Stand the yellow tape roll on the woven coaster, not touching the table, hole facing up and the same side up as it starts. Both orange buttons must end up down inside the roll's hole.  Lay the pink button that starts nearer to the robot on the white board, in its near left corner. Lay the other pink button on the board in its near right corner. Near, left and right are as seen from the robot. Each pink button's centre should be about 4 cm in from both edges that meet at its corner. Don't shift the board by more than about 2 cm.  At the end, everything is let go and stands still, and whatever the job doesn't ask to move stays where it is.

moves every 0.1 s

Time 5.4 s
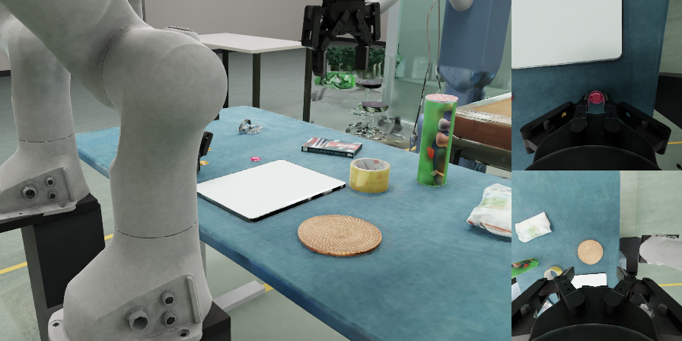C521 R535533453502600500419501442085e439451382 L462608542500600500418500443027e417447519

hold
L500493500
L500486500
L503475495
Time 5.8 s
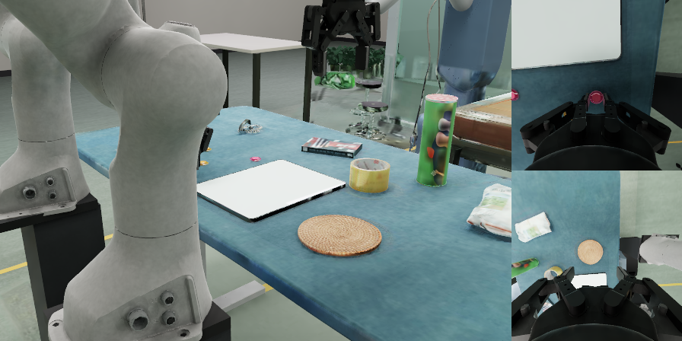C521 R535533453502600500419501442085e439451382 L462604542500600500418500443027e413446515

L505471489
L515478473
L521487462
L524499458
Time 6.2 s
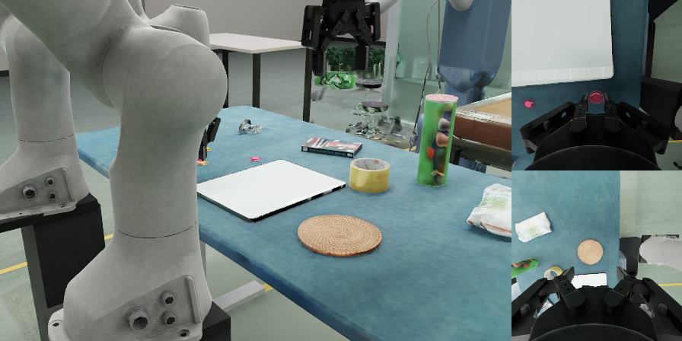C521 R535533453502600500419501442085e439451382 L468596530500600500418500443027e405443506

L523503463
L518510472
L516514476
L510517485
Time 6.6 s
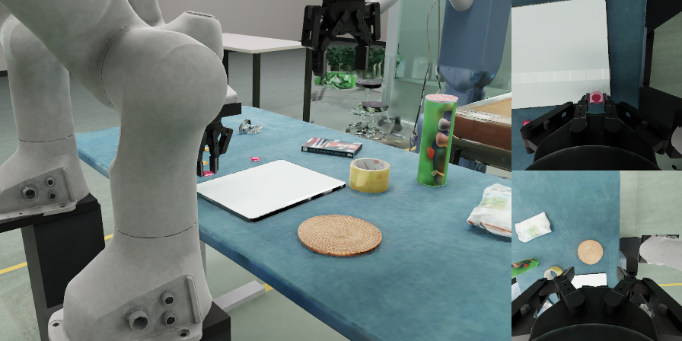C521 R535533453502600500419501442085e439451382 L475600518500600500418500443027e412444507

L506518491
L503514498
L502510501
L502504501500500500523
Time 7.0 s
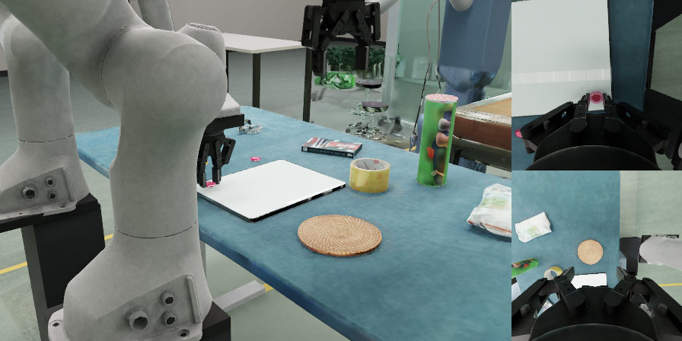C521 R535533453502600500419501442085e439451382 L476605517500600500418500443027e419447511

L501501500500500500523
L501500499500500500523
L500500499500500500516
L500500499500500500507
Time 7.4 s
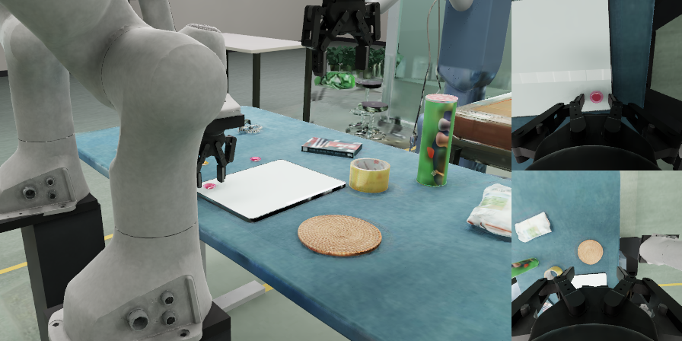C521 R535533453502600500419501442085e439451382 L476605517500600500418500443050e419447511

hold
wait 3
L500493500
L500485500
L504476509
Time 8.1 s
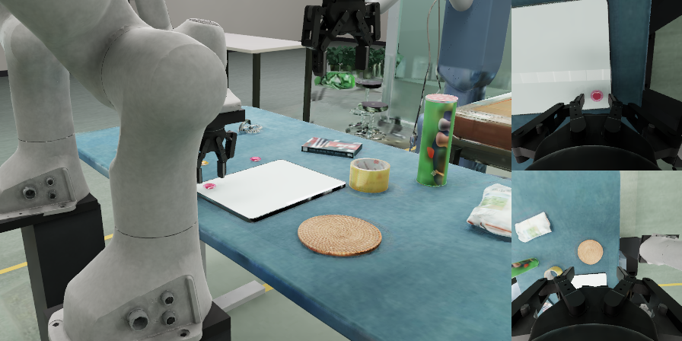C521 R535533453502600500419501442085e439451382 L477601517500600500418500443050e416445509

L508474517
L516481534
L521488544
L525495555
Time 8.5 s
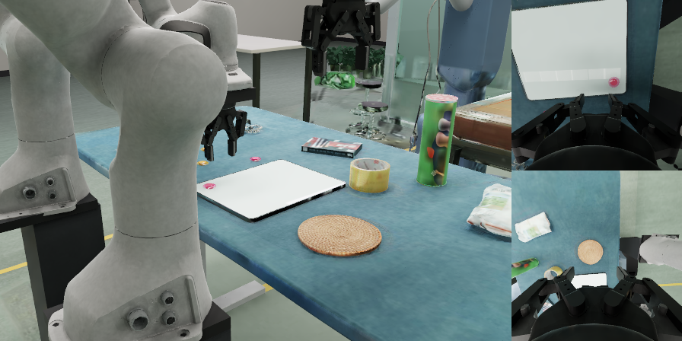C521 R535533453502600500419501442085e439451382 L484593532500600500418500442050e412445509

L528498557
L529501556
L528502555
L525504550
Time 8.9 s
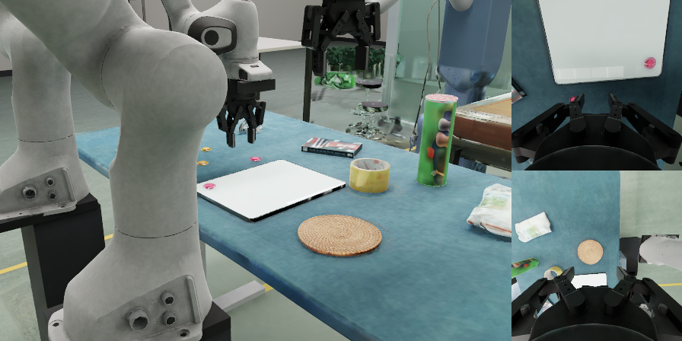C521 R535533453502600500419501442085e439451382 L495593556500600500418500442050e421449521

L522505545
L517508534
L514509528
L508510516
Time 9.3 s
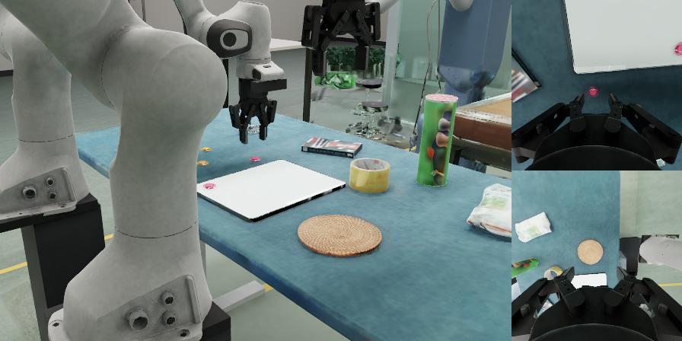C521 R535533453502600500419501442085e439451382 L502596569500600500418500442050e428454528

L504510508
L500506502
L501502502
hold
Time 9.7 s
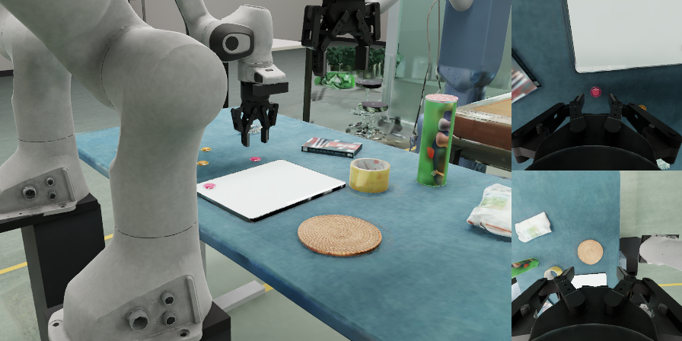C521 R535533453502600500419501442085e439451382 L503598570500600500418499443050e430455530

hold
hold
hold
L499505501
L500510501
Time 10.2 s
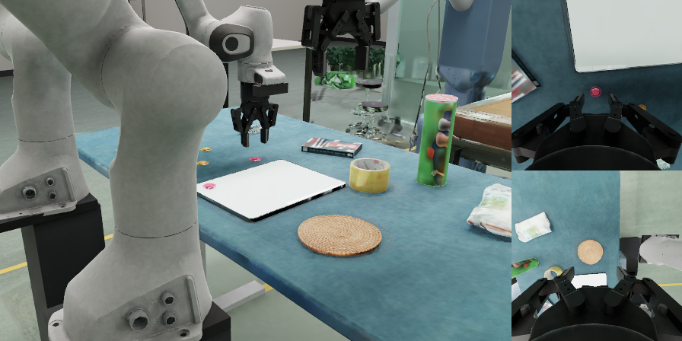C521 R535533453502600500419501442085e439451382 L503599570499600500418499443050e430456531

L501516501
L501518502
L501516501
L501513501
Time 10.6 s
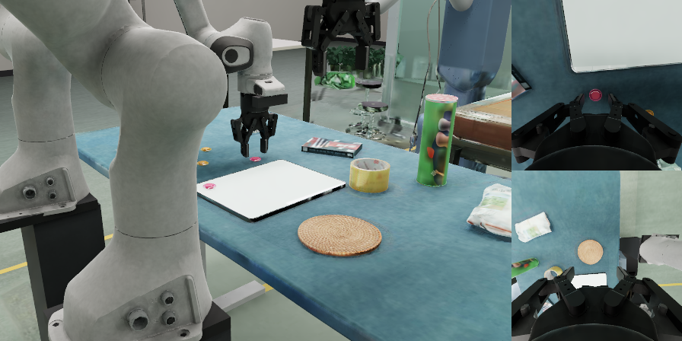C521 R535533453502600500419501442085e439451382 L502606570499600500418499443050e434459533

L501509501
L501507501
L501503501500500500460
L501501500500500500460
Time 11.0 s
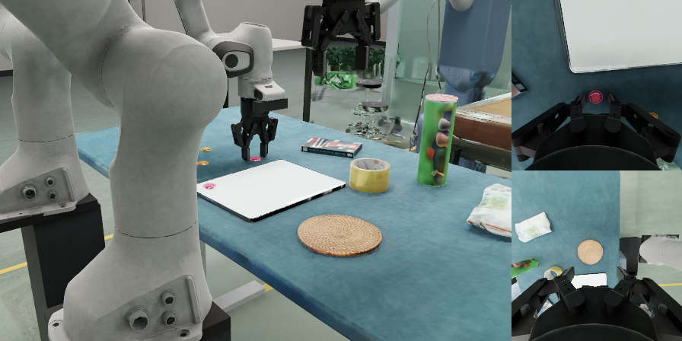C521 R535533453502600500419501442085e439451382 L503608570499600500418499443043e435460534

L500499500500500500460
L500500500500500500462
L500500500500500500471
L500500500500500500473
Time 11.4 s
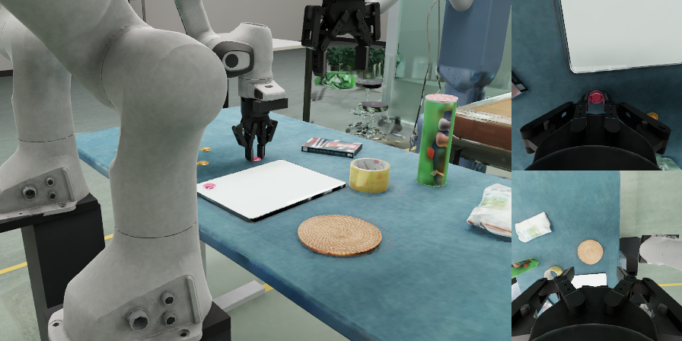C521 R535533453502600500419501442085e439451382 L503608570499600500418499443027e435460534

L500500500500500500473
R504500495 L500492500500500500473
R508499490 L500485500
R515499483 L500474493
R517498480 L499470486
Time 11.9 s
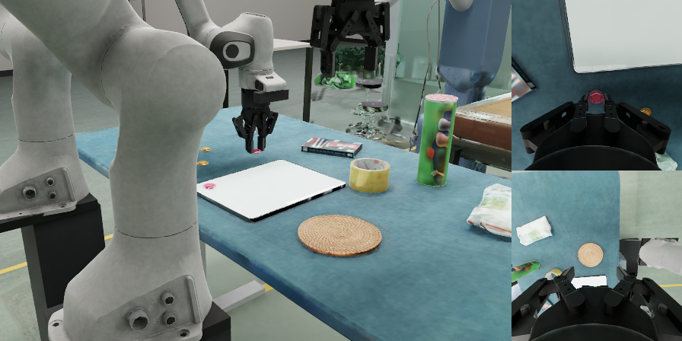C521 R539533448502600500419502442085e439451382 L503601569499600500418499443027e431456531

R522498476 L498475467
R525498473 L498482454
R527498471 L498492440
R526498470 L498495439
